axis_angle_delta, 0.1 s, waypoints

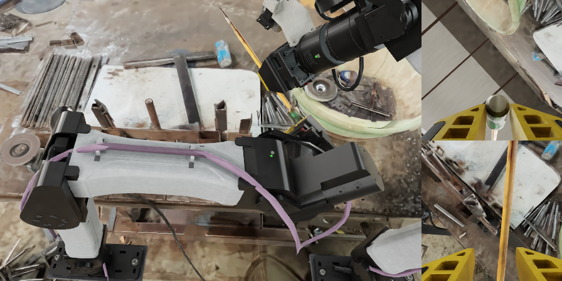R 248 -73 362, 44 46 -77, 72 -69 0, 34. L 185 -124 287, 93 -20 -32, -12 64 -76, 19. Camera -146 2 712, 57 6 -82, 6 -100 -3

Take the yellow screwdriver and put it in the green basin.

right position: 2.4 1.1 -2.3; rotation: 0.13 -0.06 -0.99 3.9; gripper: 2.9
left position: -0.1 0.0 -0.1; rotation: -0.19 -0.92 0.34 0.3; gripper: 1.3
